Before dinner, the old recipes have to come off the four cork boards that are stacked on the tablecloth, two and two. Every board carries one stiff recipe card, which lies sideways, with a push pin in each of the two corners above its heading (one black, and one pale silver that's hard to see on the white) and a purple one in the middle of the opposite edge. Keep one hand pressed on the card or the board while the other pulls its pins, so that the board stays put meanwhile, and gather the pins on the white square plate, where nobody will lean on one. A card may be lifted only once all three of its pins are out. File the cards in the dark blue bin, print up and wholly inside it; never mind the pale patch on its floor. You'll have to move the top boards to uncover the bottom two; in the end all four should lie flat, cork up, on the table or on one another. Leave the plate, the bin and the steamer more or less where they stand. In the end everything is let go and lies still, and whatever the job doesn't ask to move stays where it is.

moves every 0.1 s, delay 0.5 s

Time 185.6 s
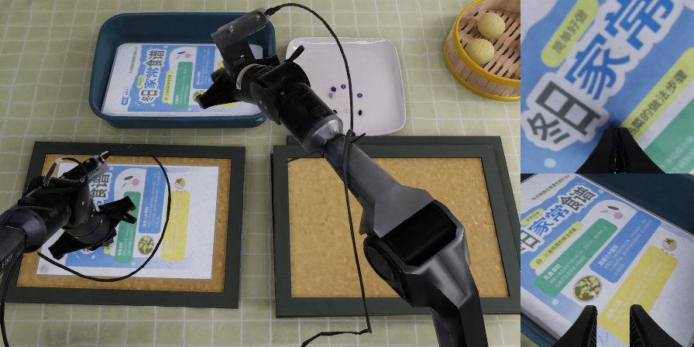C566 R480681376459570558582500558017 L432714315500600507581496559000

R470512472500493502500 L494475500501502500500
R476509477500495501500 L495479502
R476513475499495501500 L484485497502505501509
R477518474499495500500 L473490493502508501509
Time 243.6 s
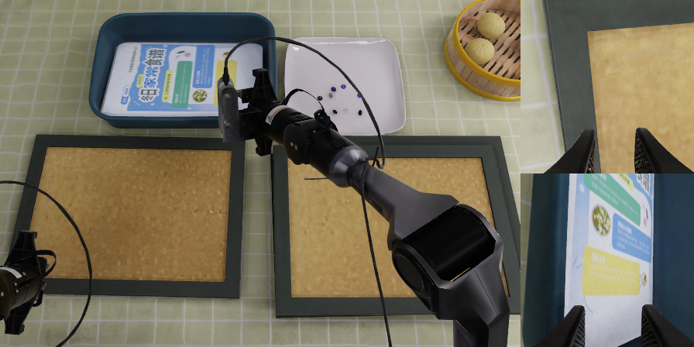C566 R490692371453559565496425566029 L411701296490593536511465593021

R499505491
R499503493
R499502495
R500501498
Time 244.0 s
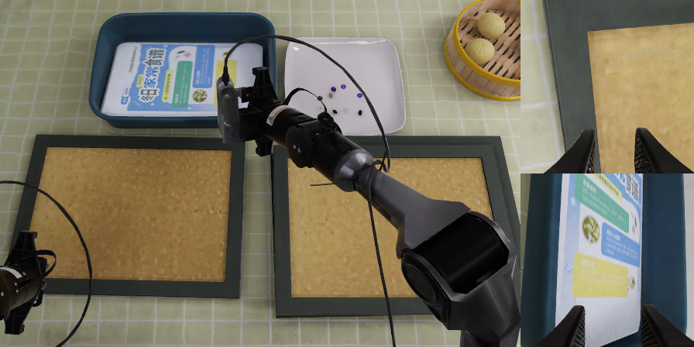C566 R489688370451558566496424564029 L411701296490593536511465593021

hold
hold
hold
R512493503499504502500
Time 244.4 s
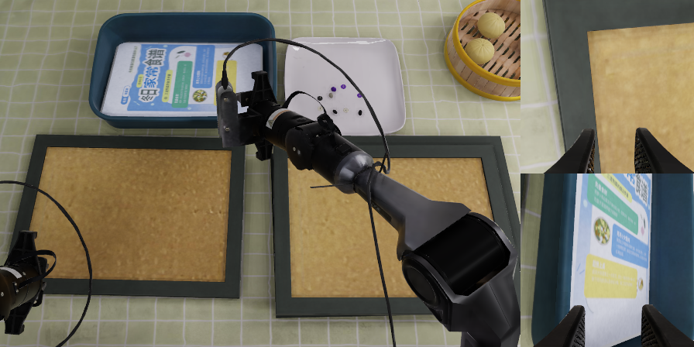C566 R489689368451560564495425566029 L411701296490593536511465593021

R524486507497507503500
R536485509494510504500
R544488512492512504500
R547494512491513504500
R547499509490514504506
R547501507489514503506
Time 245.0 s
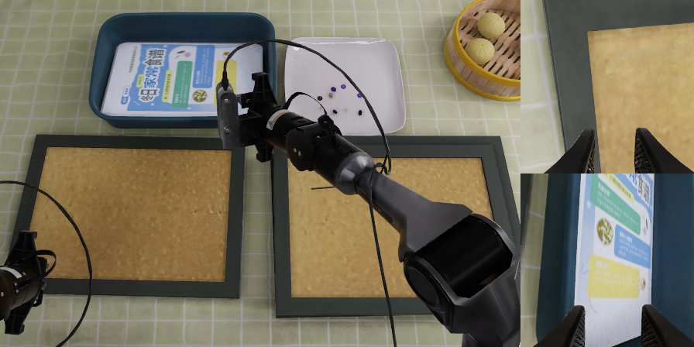C566 R491688367452560564497426567029 L411701296490593536511465593021

R545501506489514503500
R546502505489514503500 L504496508499505500500
R547503503489515503500 L508492515498509501500
R543504502490513502500 L510488519497511501500
